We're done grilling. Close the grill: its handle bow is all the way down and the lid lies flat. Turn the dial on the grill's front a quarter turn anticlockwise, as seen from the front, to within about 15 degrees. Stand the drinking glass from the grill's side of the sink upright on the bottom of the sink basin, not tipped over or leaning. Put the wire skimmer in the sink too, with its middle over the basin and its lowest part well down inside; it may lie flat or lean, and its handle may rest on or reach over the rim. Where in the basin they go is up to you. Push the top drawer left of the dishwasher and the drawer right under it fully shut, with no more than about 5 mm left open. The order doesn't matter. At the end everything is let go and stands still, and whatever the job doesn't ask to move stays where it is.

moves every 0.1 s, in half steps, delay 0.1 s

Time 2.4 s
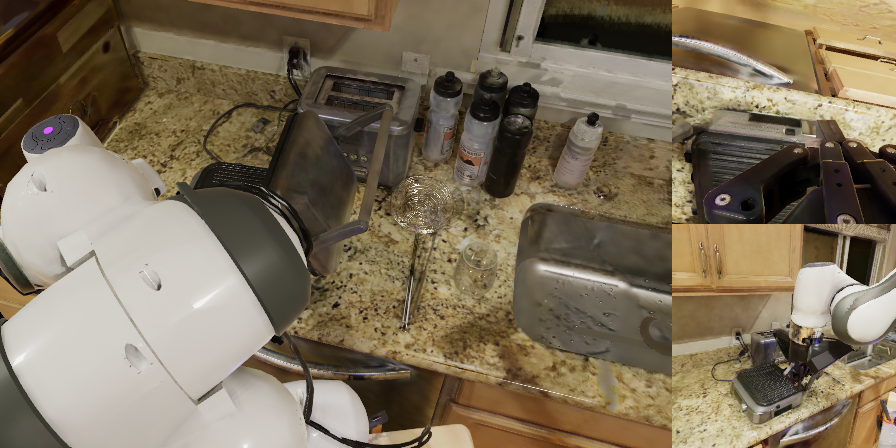C550 R420705401505599515401503512000e468582302

R441538516508508494500
R443538515508506494500
R441540516510506493500
R441540516511508494500
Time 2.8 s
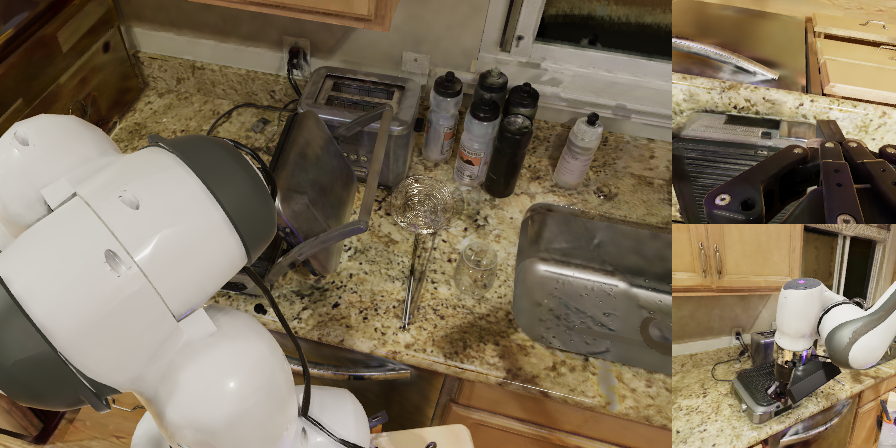C550 R409713403510597520402507517000e463582316

R441540516510508495500
R443538515508506494500
R440538515510506493500
R444536513510508493500
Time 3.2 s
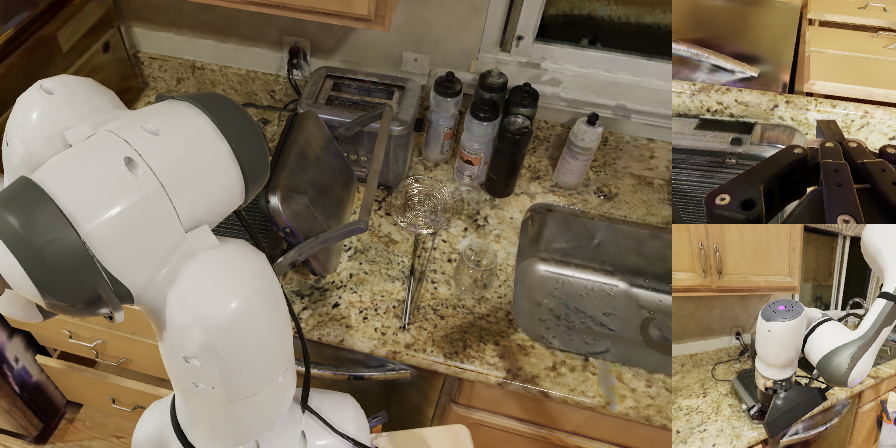C550 R397721405515595526403509522000e461585334

R452530510508506494500
R466520513506504497500
R482510508
R485510505503502497500
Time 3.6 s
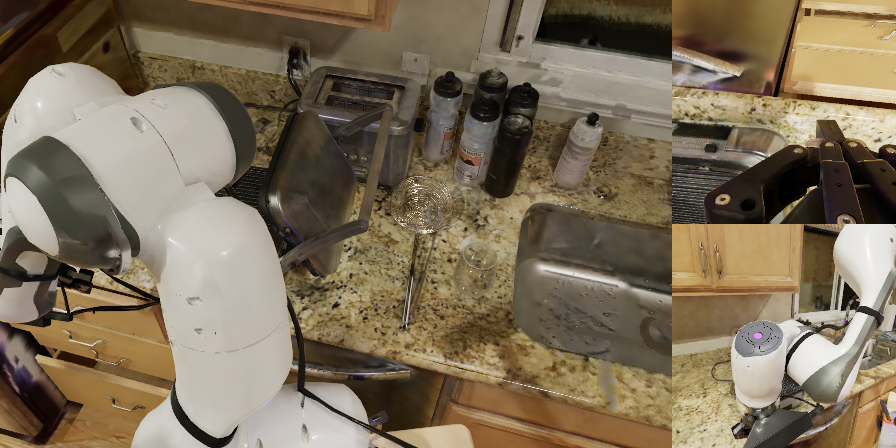C550 R388727407519594529404511526000e457591347

R483512506
R477514504503502497500
R485512505503504500500
R489508506
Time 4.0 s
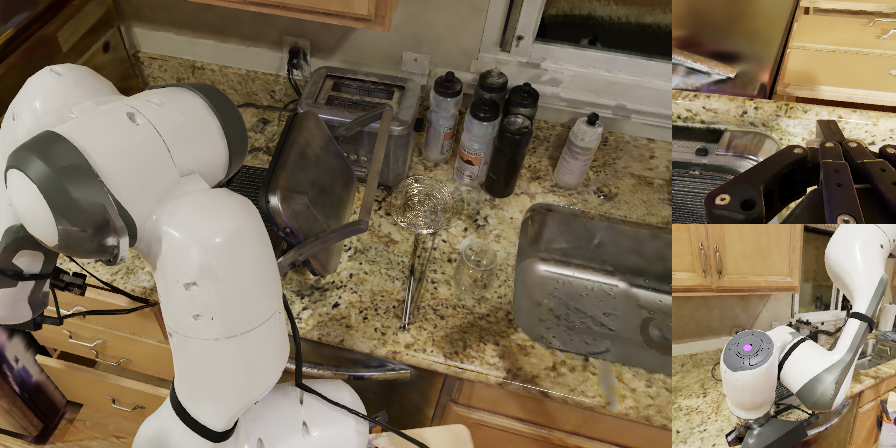C550 R385729408521593530405512528000e455594351

R487508505503502497500
R487510505
R486508503
R492504503
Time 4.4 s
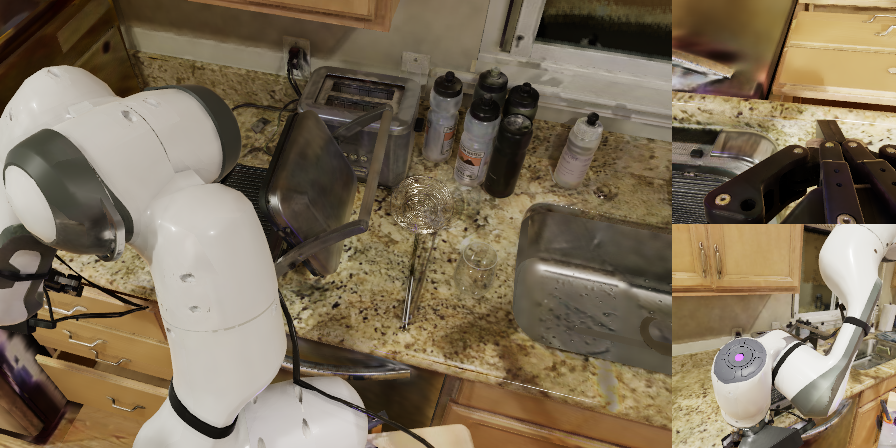C550 R382731408522592531405513529000e453595353

R499502504
hold
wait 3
R499528504506500497500
R500556508507500496500
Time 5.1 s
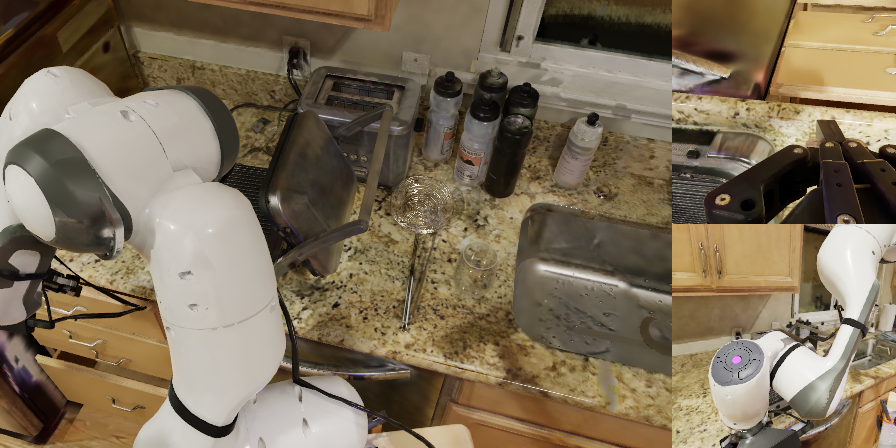C550 R382731409523592532405513529000e452597355

R500576508508498494500
R501570514507498496500
R499562516508498494500
R499566510508498494500
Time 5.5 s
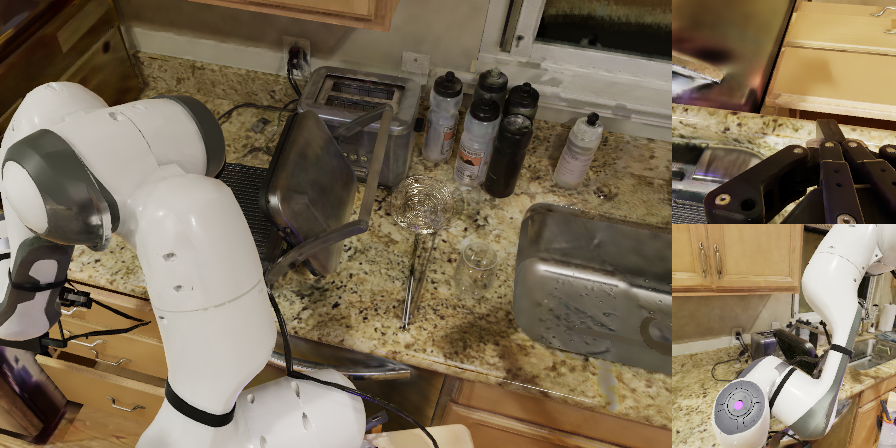C550 R383745410526589537406515529000e446605361

R499568513508498494500
R499566513507498496500
R499564513507500496500
R498566511507498496500
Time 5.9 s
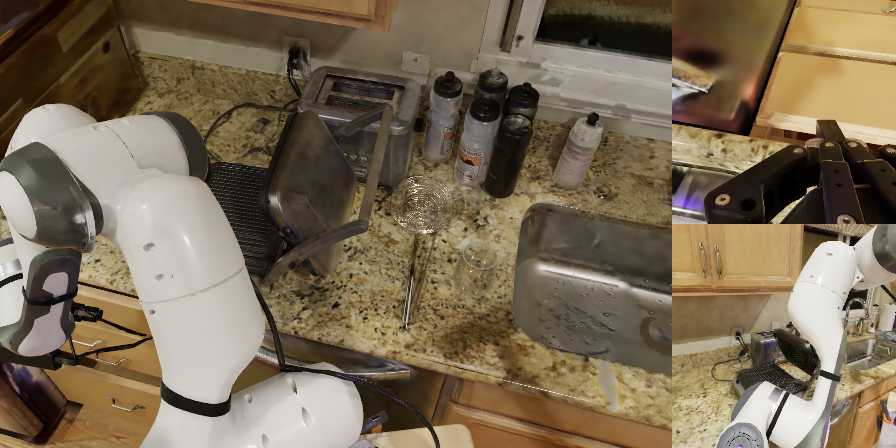C550 R383759412529586542406518529000e439614367

R499568510508498494500
R499566513508498494500
R499566513507498496500
R499566513508498497500
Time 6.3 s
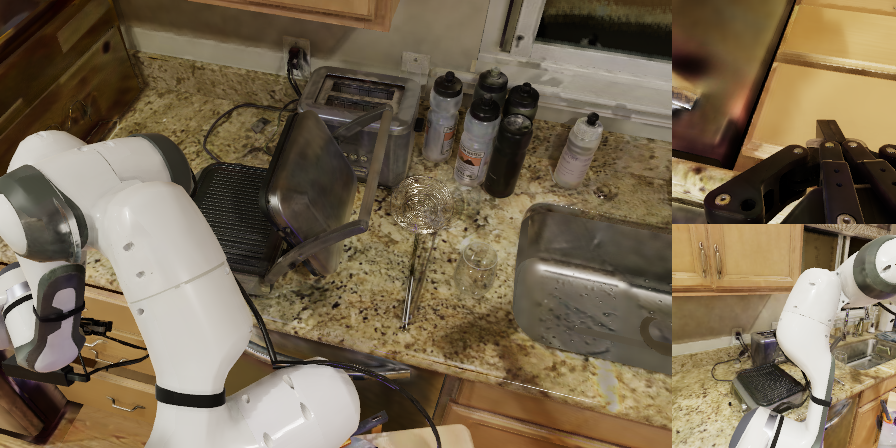C550 R383775414532582547406521528000e431627370

R501566514507500496500
R498566511508500494500
R496566510507498496500
R498566511507498496500
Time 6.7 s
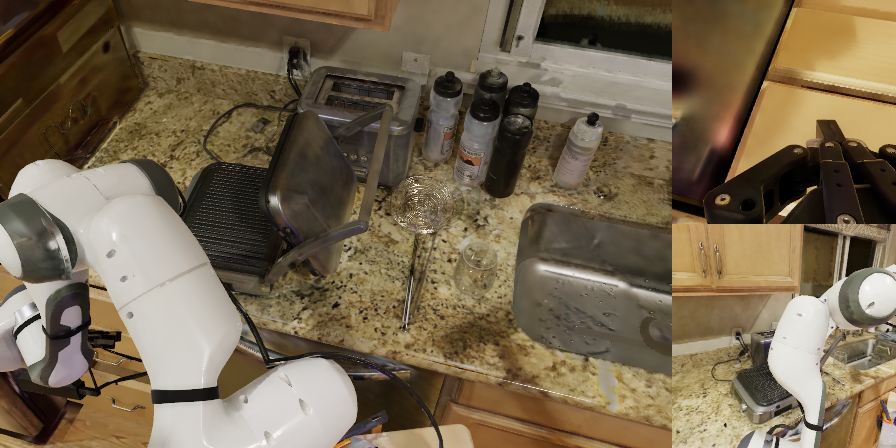C550 R384787416535579551407523529000e426638371

R501566514507498496500
R499564518508498494500
R506542535506498497500
R512520552
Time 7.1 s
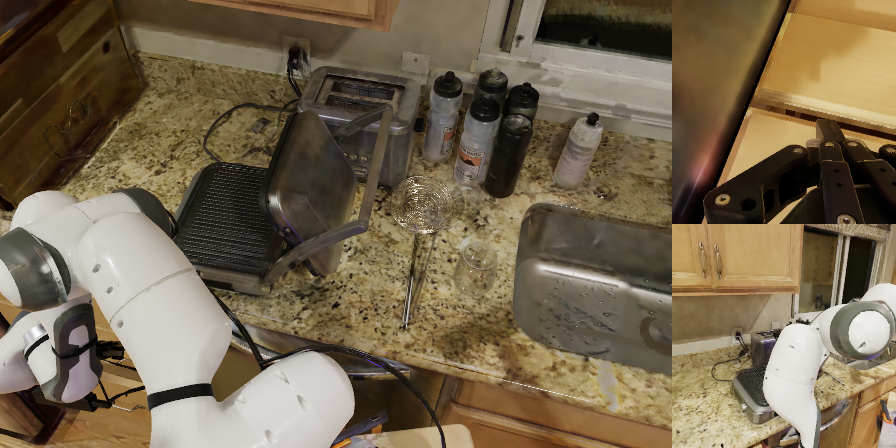C550 R384801419537574556407525528000e421650371

R512500555
R510500534
R503502517
R505500524
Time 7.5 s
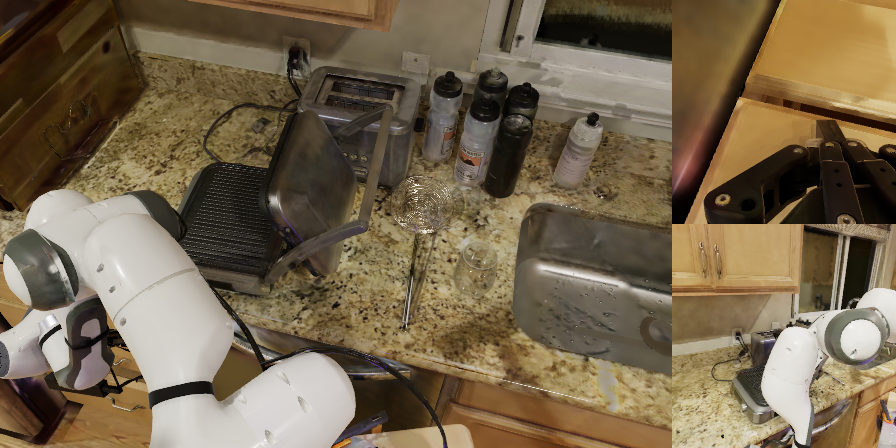C550 R387802427537575556407525528000e423653373

R507498531
R510498534
R508498532
R507500528
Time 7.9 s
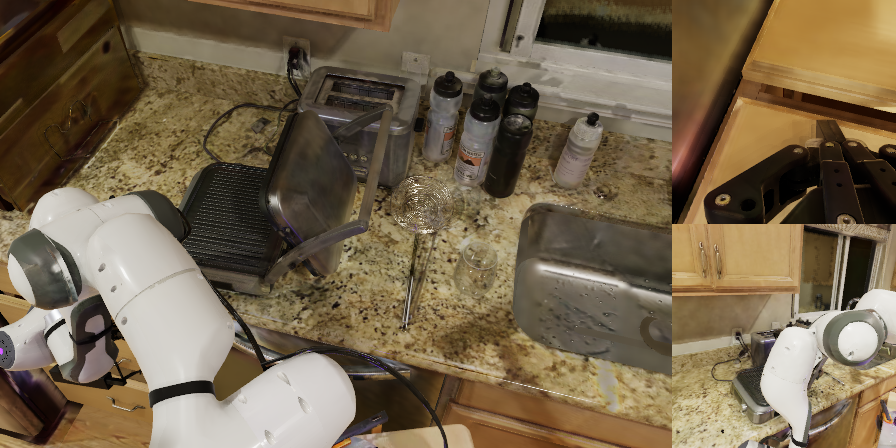C550 R388802432537574556407525528000e424654374

R507500528
R507500528
R505500521
R506496520
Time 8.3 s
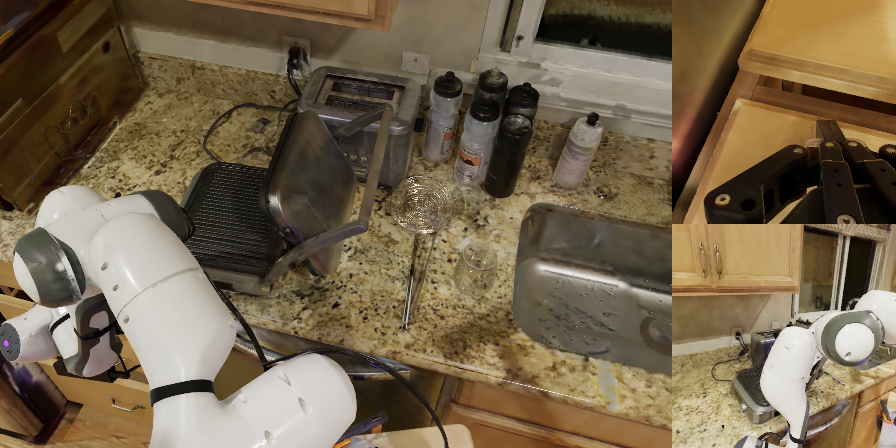C550 R389802435536575555407525528000e424655375

R498498493
R489500465
R482506440
R479508426
R487526450
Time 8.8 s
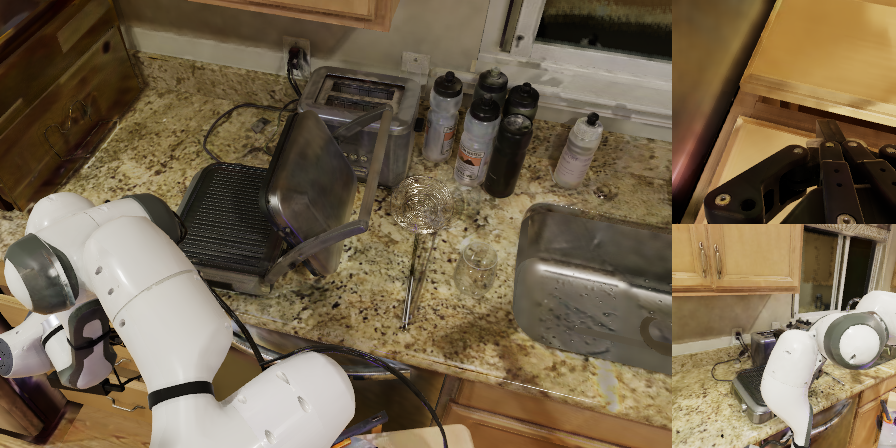C550 R386804427536574556407525528000e422656373

R493546469
R498568490
R497572500
R499558518
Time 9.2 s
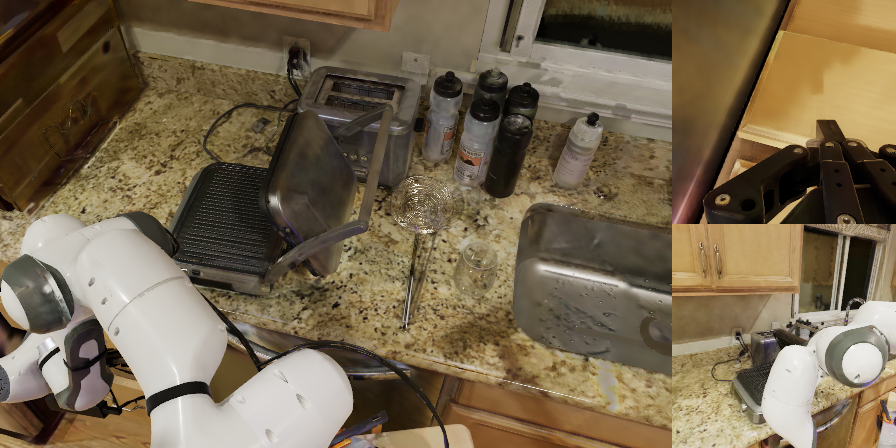C550 R385814421537574556407525528000e419663370

R504546531
R506522535
R505508530
R504498525
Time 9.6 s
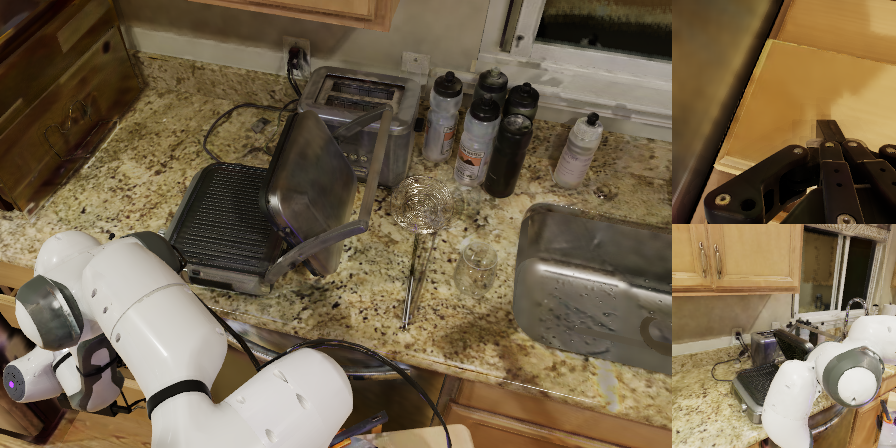C550 R387822426537574556407525528000e420672370

R505498524
R508498529
R508498532
R507498531
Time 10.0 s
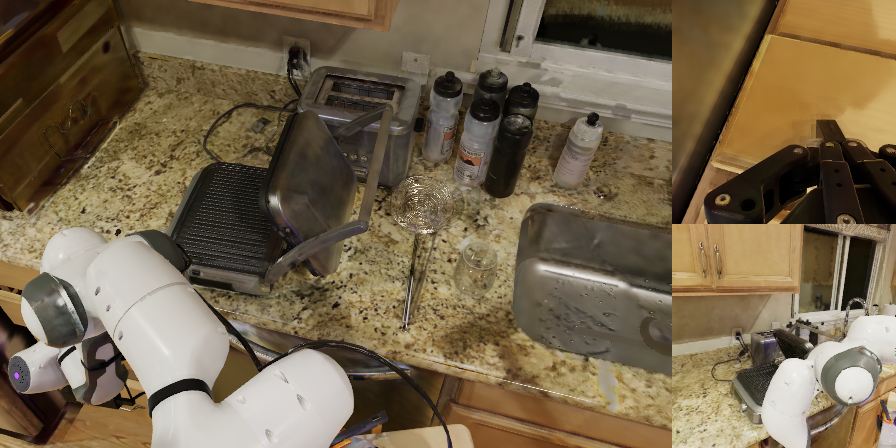C550 R388821431537574556407525528000e421673371

R505500524
R504500520
R503500517
R505500518
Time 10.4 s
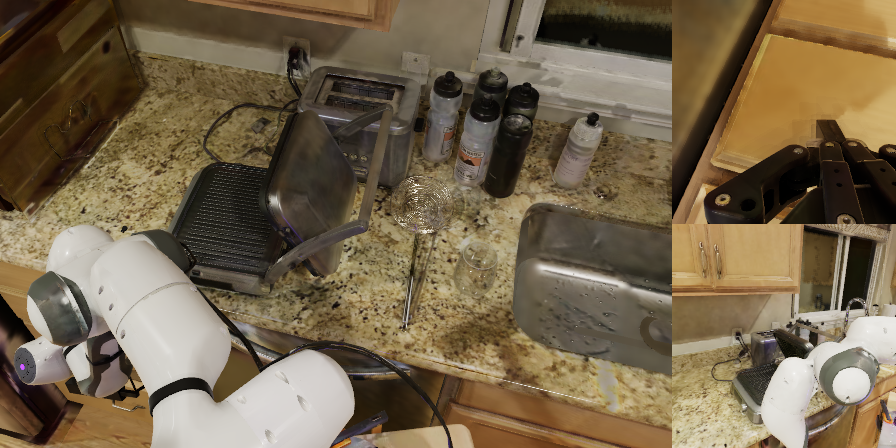C550 R389821434537574556407525528000e422674372

R504500520
R505498521
R505498521
R508496521
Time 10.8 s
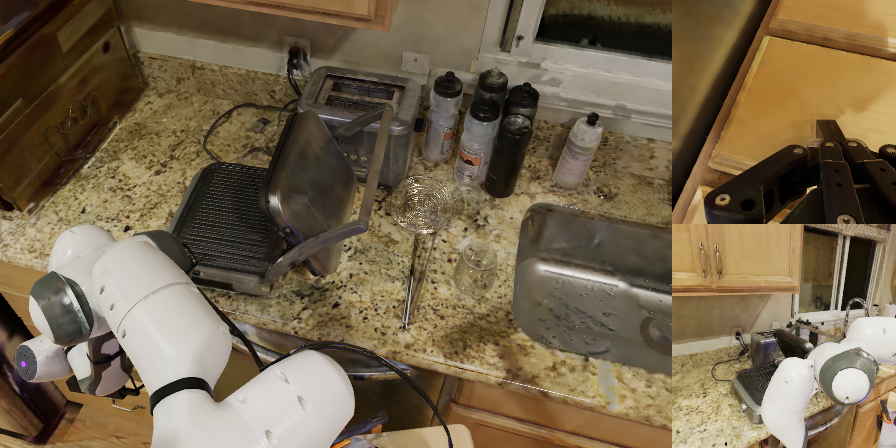C550 R389822435536575555407525528000e422673372

R508496521
R508496521
R508496521
R508496521
R508496521
R508496521
R508496521
R508496521
R508496521
R508496521
R508496521
R500486494
R492478468500502500500
R484468444
R479468429497502500500
R483460433496500499540
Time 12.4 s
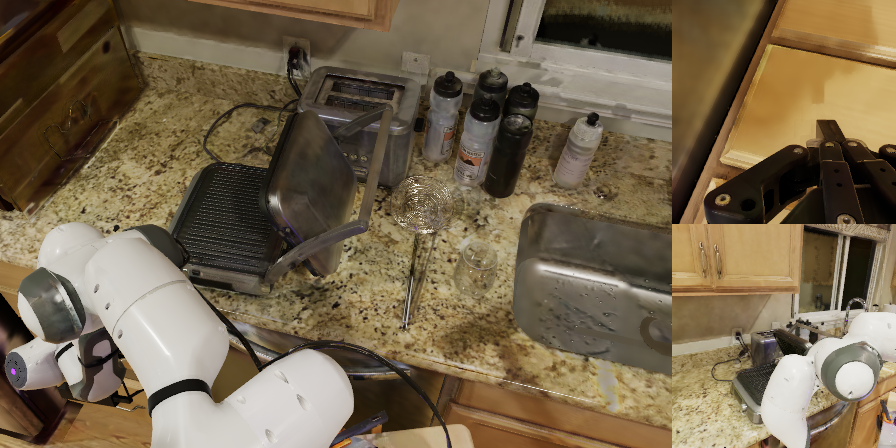C550 R386818428537575555407524528000e420668371

R486450435494500500540
R493426452493490490540
R499416469492478479532
R507408487491474475523
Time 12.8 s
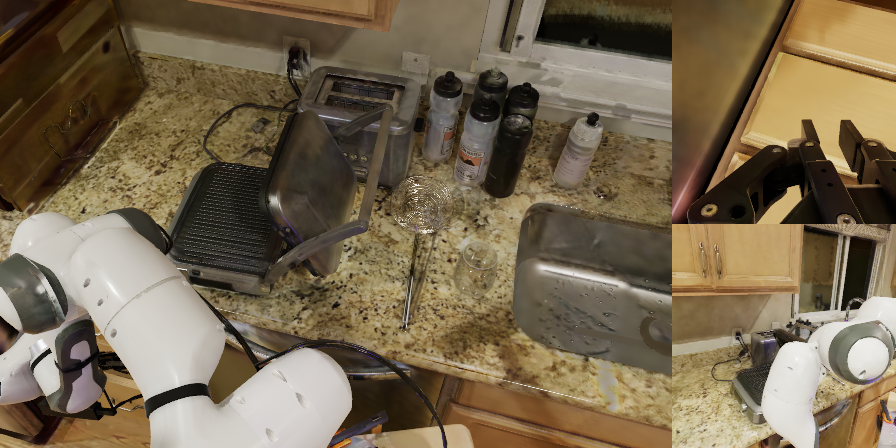C550 R383805416537574555407533519032e418654368

R507404496491474475514
R510398498491474475505
R508398497491474475500
R510404495491472475500
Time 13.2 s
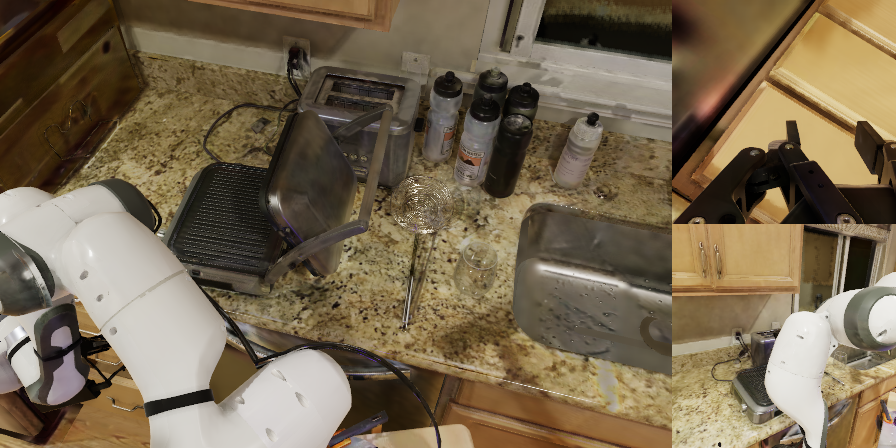C550 R384787417539571558412548500046e419640366

R510404498491472475500
R510402498491474475500
R510400495491474478500
R508400497491474478500
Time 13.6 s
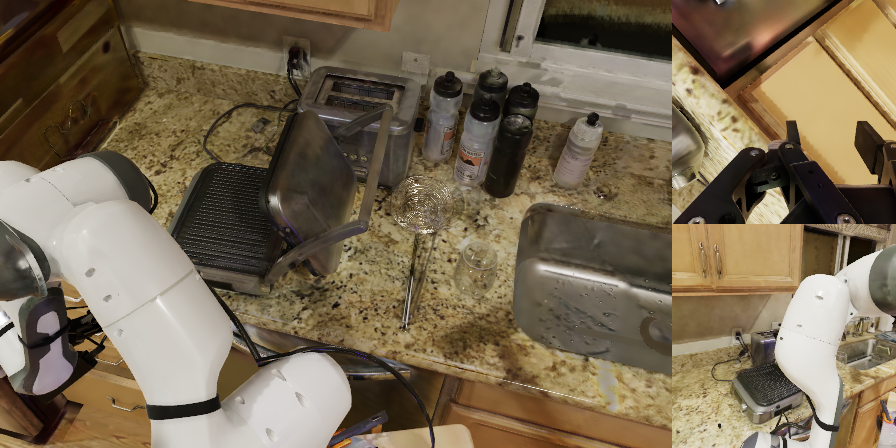C550 R384768417539567563425563480046e423625361

R511402497491474475500
R510404498491474475500
R508404497491472475500
R513412501491472475500
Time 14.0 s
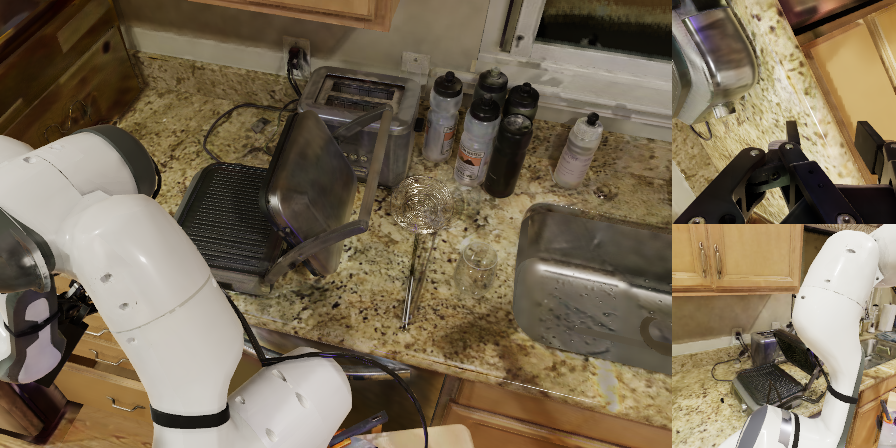C550 R385748418538564567443573462046e429611355

R517420508491474475500
R519444521494478478500
R522458532495480482500
R527486547502490489500
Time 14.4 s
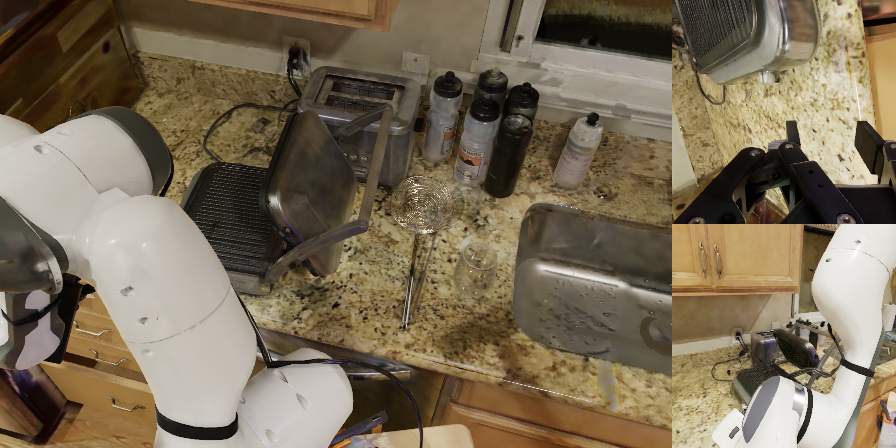C550 R388733421536561571465579450046e436602350

R532504557510500495500
R528522558511502497500
R522532556510502498500
R513518534
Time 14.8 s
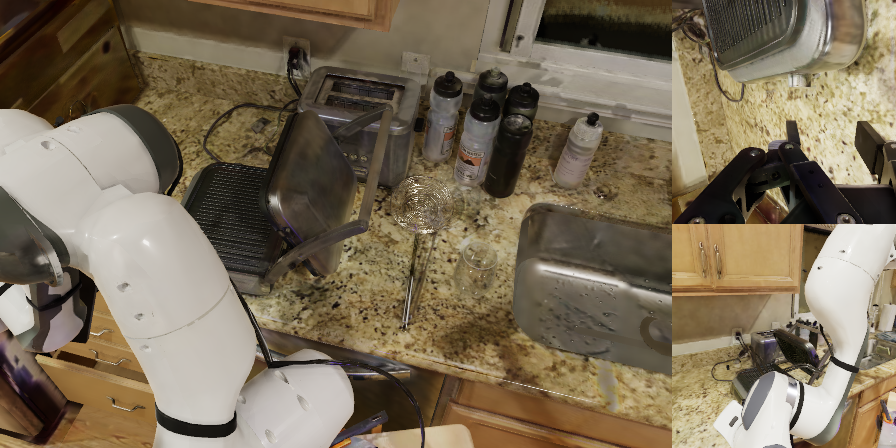C550 R394734432538555575469583454046e436604353

R512516531504500498500
R511514529504500498500
R517522535507502498500
R509516519
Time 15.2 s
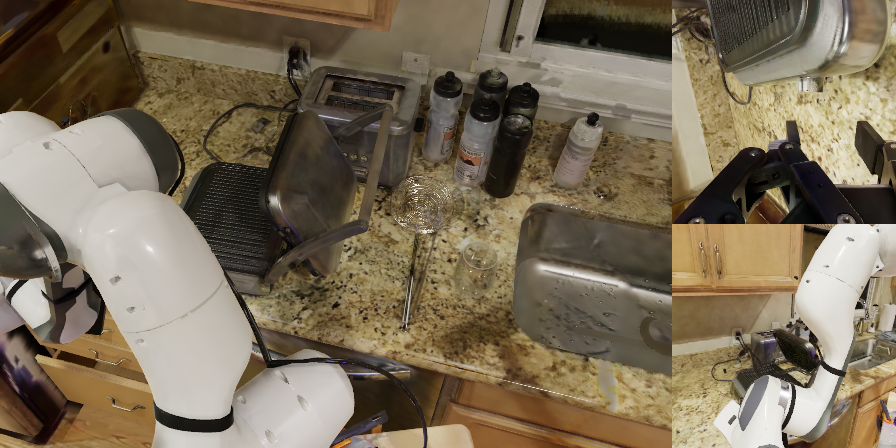C550 R397737439539551576470585458046e435607356

R503508514
R506504514503500500500
R511508518
R508512515
